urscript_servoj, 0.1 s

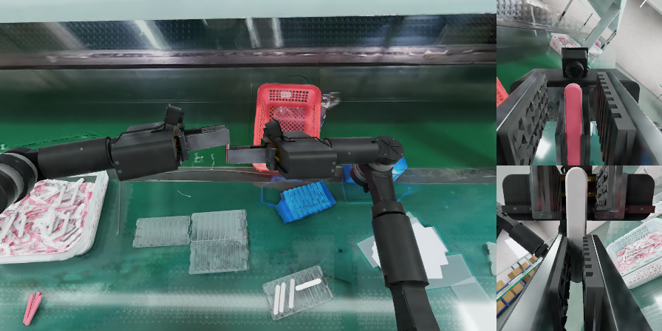R joints -72 95 93 -69 95 102 -54, 484 -43 247, -17 97 19, 77 25 -59, 7. L joints -103 -87 134 -112 -54 41 -1, 500 -22 277, 25 -96 -7, -77 -24 59, 24. Camera 229 -85 619, 53 4 -84, 2 -100 -4
servoj([-1.2509, 1.6636, 1.6271, -1.2111, 1.6539, 1.7728, -0.9369]) # right
rq_move(234) # right
servoj([-1.7992, -1.5207, 2.3396, -1.9552, -0.9412, 0.7133, -0.0152]) # left
rq_move(178) # left

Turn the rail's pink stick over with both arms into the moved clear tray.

rq_move(255) # right
servoj([-1.8239, -1.4667, 2.3383, -1.9681, -1.0113, 0.7181, -0.0107]) # left
rq_move(179) # left
